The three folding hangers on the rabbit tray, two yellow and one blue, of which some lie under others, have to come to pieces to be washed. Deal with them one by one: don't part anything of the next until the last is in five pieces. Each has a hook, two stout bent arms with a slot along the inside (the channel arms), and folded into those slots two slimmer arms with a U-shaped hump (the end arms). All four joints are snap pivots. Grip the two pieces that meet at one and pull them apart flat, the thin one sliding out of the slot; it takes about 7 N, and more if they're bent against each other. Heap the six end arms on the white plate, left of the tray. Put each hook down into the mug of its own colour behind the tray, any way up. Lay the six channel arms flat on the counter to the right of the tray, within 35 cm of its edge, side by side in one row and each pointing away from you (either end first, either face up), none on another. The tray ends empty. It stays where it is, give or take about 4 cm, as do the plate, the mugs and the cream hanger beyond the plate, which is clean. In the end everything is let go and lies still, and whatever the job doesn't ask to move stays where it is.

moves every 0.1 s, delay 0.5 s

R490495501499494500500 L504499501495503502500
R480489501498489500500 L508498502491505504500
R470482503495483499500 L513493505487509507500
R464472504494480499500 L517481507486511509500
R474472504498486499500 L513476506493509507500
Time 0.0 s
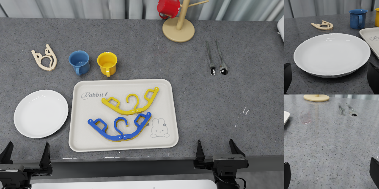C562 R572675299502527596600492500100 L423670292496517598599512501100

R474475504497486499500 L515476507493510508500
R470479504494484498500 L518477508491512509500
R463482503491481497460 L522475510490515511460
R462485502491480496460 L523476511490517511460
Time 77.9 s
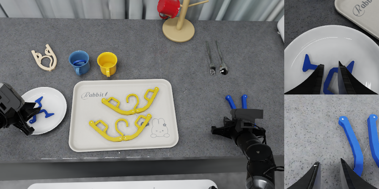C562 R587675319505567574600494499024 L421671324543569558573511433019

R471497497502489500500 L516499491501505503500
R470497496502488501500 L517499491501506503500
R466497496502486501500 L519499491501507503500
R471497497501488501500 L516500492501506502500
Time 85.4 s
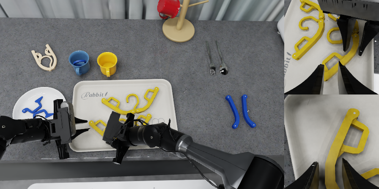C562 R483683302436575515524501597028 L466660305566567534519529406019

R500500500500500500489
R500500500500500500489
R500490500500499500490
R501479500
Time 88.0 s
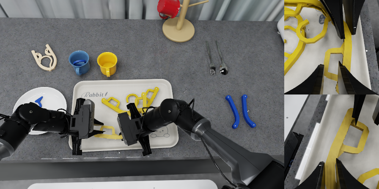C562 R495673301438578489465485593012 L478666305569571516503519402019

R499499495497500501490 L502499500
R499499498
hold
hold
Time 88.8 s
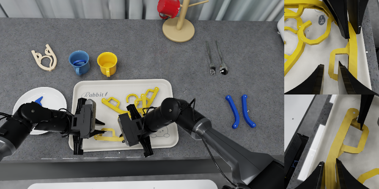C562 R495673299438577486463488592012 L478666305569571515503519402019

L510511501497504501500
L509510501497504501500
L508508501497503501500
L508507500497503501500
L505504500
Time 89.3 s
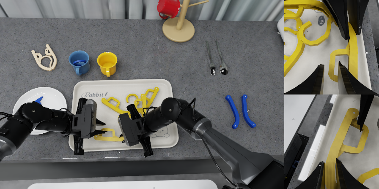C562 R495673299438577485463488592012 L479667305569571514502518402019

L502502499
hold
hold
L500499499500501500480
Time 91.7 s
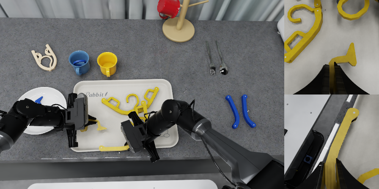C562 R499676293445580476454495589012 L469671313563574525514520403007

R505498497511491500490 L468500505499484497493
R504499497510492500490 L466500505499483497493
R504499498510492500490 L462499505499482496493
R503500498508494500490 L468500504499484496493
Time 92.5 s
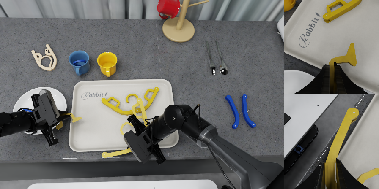C562 R502674291447583480440480577012 L446668317553570547547521415007

R501502500504498499490 L469510505495486494493
R501502501503498499490 L475512504495489494493
R501502501503498499490 L486518503493493494493
L496521502492497494493
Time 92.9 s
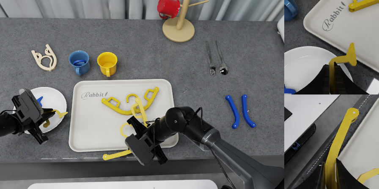C562 R503673290447583483436475573012 L434667319546568557563521425007

L500522501491499494493
L500518500493499495493
L501515500494500496493
L502513500495500496493
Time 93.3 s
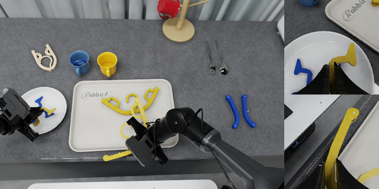C562 R503673290448584483434473571012 L425669320540568562573516434007

L502513500495500496493
L502510500496500497493
L502509499496501498493
L503510499496501498493
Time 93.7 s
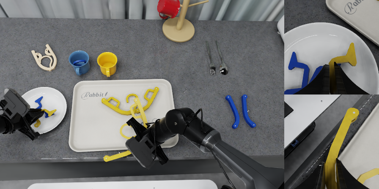C562 R503674290448584484434473570012 L424674321543570557575508434007

L502510500496501497493
L502508499496501498493
L502505499
L502503499
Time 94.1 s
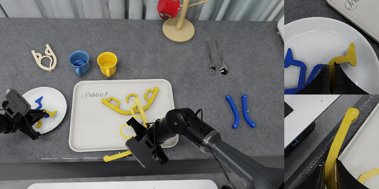C562 R503674290449584484433473569012 L425677321545571555575504434007

L502504498
L502504498
L502504498
L501503498
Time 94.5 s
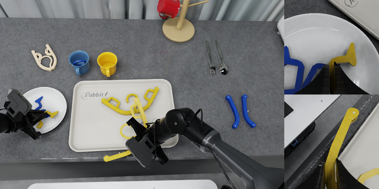C562 R503674290449584484433473569012 L425679322546572552575501434007

L501502498
L501501498
L501501498
hold
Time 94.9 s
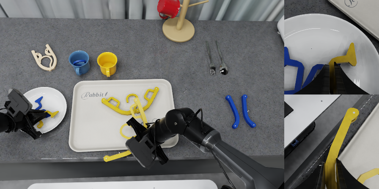C562 R503674290449584484433473569012 L425679322546572552575500433007

hold
L501500499500500500514
L501500499500500500514
L501500499500500499510
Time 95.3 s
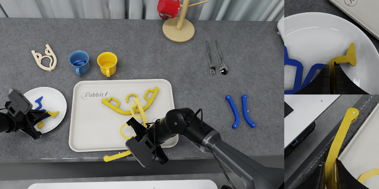C562 R503674290449584484433473569012 L425680322546572551575499433007

hold
hold
hold
hold
hold
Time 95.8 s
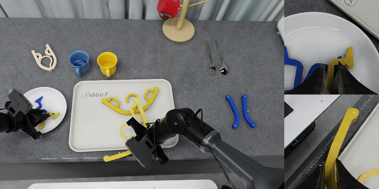C562 R503674290449584484433473569012 L425680322546572551575499433019

L498488497505499503500
L498477493509498505500
L511471489512504508500
L523471487512510509500
L533479488509517509500
L539486489506520508500
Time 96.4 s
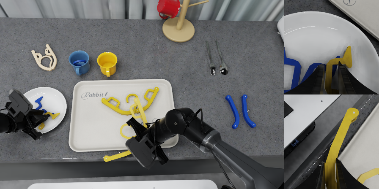C562 R503674290449584484433473569012 L425680321547572551574499433019

L526493494504514506500
L525492496504514506540
L529490497505517506540
L536488495506521507533
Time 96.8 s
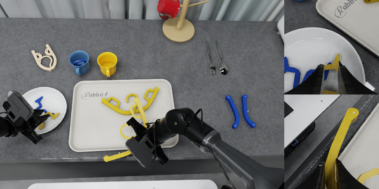C562 R503674290449584484433473569012 L430671318545569557570513430019

L538487495506522507514
L538487495506522507500
L538488496506521506500
L539489496506521506500
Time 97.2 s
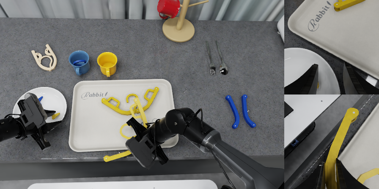C562 R503674290449584484433473569012 L441669314552570549554518418044

L539490497506521505500
L539490498507521505500
L540490498507520505500
L527493502506513504500
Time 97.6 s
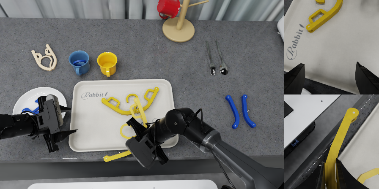C562 R503674290449584484433473569012 L455665311559571537528525407067

L527492502506513503500
L532491501507514503500
L527491502507512502500
L526493503506510502500
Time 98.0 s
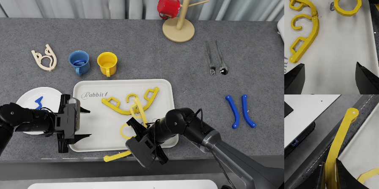C562 R503674290449584484433473569012 L469662307564573524501530405067

L525495504506510502500
L526496504506509502500
L518496505506505501500
L514498506504503500500
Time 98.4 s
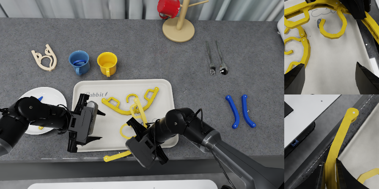C562 R503674290449584484433473569012 L479660305565575514482533407067

L513499508504503500500
L514500508504503500500
L513499507504502500500
L509497507504501500500
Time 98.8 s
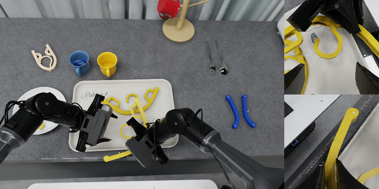C562 R503674290449584484433473569012 L487660303565576506469533411067

L508497508504500500500
L508498508504500500500
L509499508504500500500
L509500508504500500500
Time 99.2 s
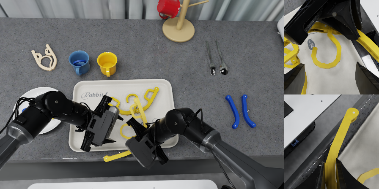C562 R503674290449584484433473569012 L490662303564577502464532412067

L507498508504499499500
L505495509505499499500
L504494510505498499500
L504493510505498498500
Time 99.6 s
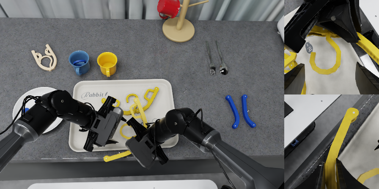C562 R503674290449584484433473569012 L492663302563578499461531413067

L503494509505498499500
L503494509505498499500
L503494508505498499500
L502496506503498499500
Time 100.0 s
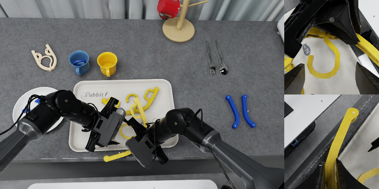C562 R503674290449584484433473569012 L493664302562578497460529413067

L501497504
L500497502
L500498501
hold
